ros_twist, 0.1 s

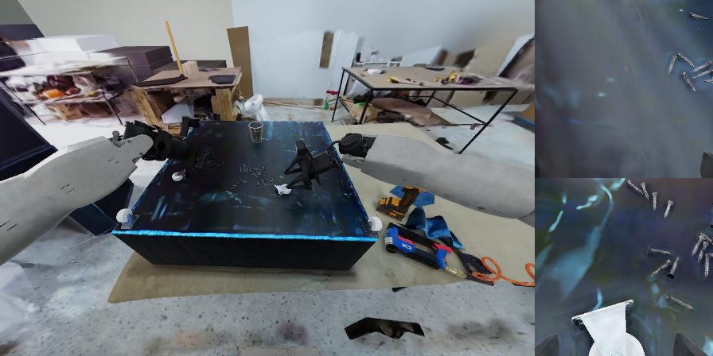R 556 -10 61, 0 83 -56, 100 1 1, 61. L 620 281 110, 65 -30 -70, -42 -91 -1, 89. Base. Head 0 43. Camera 157 62 449, 72 0 -69, -1 -100 -1

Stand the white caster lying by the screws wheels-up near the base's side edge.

right_twist: {linear: {x: -0.003, y: -0.002, z: -0.043}, angular: {x: 0.00, y: 0.00, z: 0.00}}
right_gripper: {position: 0.062}
left_twist: {linear: {x: 0.000, y: 0.000, z: 0.000}, angular: {x: 0.00, y: 0.00, z: 0.00}}
left_gripper: {position: 0.089}
cmd_vel: {linear: {x: 0.000, y: 0.000}, angular: {z: 0.00}}
head: {pan: 0.00, tilt: 0.00}
